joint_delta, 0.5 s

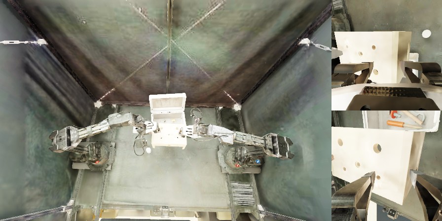R joints -12 -17 15 -6 60 77, 93 -96 289, 19 48 -85, 8 -87 -48, 55. L joints 19 -10 7 -12 66 113, 100 72 290, -4 -47 -88, 1 88 -47, 54. Camera -175 8 1137, 44 0 -90, 2 -100 1

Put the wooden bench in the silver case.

R342564415638498264500 L603558415456527573498
